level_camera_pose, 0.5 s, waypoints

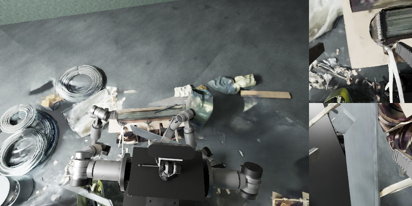R 76 1146 351, -26 96 -7, 43 18 89, 92. L -316 1129 493, 2 96 26, 100 -1 -6, 92. Camera 1255, 1 88 48, 100 -1 0
R519787338474596493543518589092 L421782373502596526600499494092

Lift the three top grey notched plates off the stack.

R516792337498600495533505594092
